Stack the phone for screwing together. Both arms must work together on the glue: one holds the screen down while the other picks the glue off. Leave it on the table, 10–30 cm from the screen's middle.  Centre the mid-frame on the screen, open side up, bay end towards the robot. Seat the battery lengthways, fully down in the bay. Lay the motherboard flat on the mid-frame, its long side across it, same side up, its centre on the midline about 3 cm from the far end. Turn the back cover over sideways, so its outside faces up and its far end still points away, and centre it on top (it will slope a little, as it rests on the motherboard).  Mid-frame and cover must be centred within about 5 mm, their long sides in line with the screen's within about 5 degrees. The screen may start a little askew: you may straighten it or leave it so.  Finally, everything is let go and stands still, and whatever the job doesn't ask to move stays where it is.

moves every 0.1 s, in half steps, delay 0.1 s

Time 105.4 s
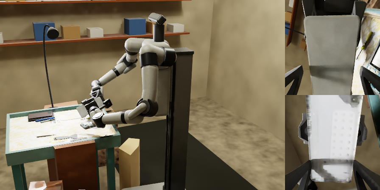C520 R433665662510495401536593498060e479619742 L423669658467513594539592501086e505635573

hold
hold
L498500500498498500469
L500500500498498500469
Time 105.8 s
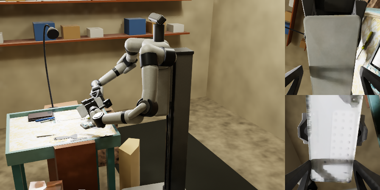C520 R433665662510495401536593498060e479619742 L423669658467513593539592501073e505635573

L500498500500500500481
L500498500500500500492
L500496500500500500492
L500496500500500500492
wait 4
R500498500500500500528
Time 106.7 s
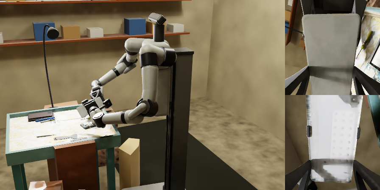C520 R433666662510495401536593499060e479619742 L423670658466514593539592501064e506635573

R500498500500500500528
R500498500500500500520
L498494501
L498494501
